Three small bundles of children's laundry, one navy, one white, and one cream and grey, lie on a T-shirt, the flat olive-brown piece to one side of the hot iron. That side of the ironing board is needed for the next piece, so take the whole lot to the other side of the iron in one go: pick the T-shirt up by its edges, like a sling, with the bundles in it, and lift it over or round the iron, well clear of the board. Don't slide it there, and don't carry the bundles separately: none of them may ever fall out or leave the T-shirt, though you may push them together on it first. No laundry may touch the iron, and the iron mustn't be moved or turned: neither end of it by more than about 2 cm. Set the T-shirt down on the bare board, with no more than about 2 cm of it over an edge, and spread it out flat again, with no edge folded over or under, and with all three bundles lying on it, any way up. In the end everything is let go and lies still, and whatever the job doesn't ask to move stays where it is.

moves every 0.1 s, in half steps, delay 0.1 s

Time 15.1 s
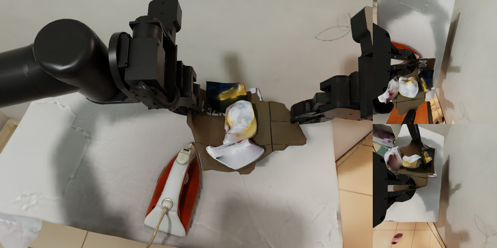C558 R553622328479592533597523498011e602572242 L497622334525592531597477490010e401580294

R387500510 L388496515
R387504510 L391496517
R385504510 L391498517
R387506511 L391498517
R387506511 L389500517
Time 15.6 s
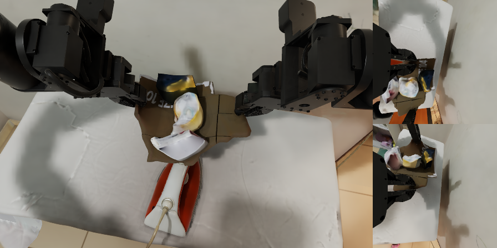C558 R525621332479592533597523498011e593571253 L469622338524592531597478490010e382578282

R387506510 L389500519
R387508511e433514553 L389504519
R392512512e429516552 L391506519
R394520514498500501490 L394512520
R398522515 L397516523
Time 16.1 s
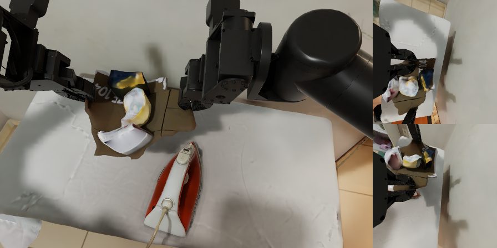C558 R497622336479592533597523498011e577573265 L442623342525592531597477489010e370578271

R410536514 L406528521
R418546511 L414538521
R428558511 L424550516500500500491
R434562509 L429556515
R446570506 L439562512
